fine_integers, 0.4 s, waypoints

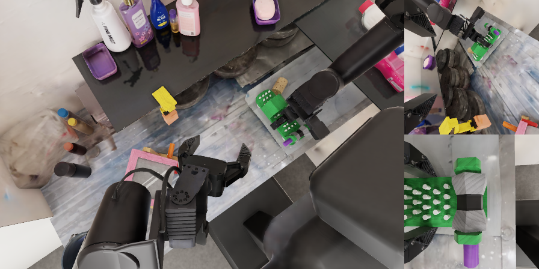R 222 -272 10, 2 0 -100, 0 100 0, 84. L 251 54 401, 35 -62 -70, 72 66 -22, 103. Camera 188 155 950, 18 -12 -98, -56 -83 0
22217,-27240,1004,10,31234,4,8399,25116,5408,40060,8875,22781,-6529,10250

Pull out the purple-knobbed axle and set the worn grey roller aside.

22256,-27152,865,-15,31220,9,10300,25112,5402,40044,8915,22777,-6495,10282
